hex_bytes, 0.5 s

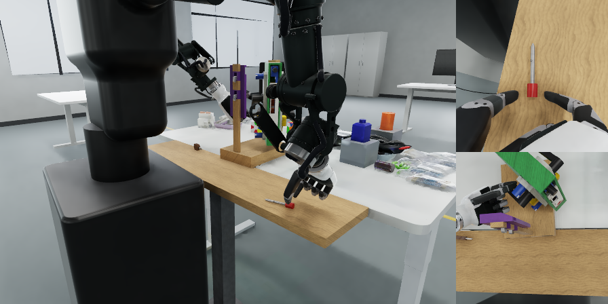R 148 315 633, -35 90 27, 60 -1 80, 31, tips -3 110 204, -4 161 211, -13 120 143, -34 125 145, -52 130 146. L 106 162 1051, 92 2 -39, 15 91 40, 35, tips 11 107 207, 12 163 212, 20 120 144, 41 126 145, 59 131 145. Camera 348, 0 30 95, 100 1 0

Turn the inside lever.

800800800800800800BBA80080080080080080080080080080080080080080080078F6E67F882980F8DB9F3800800800800800800800800800800800800800800800
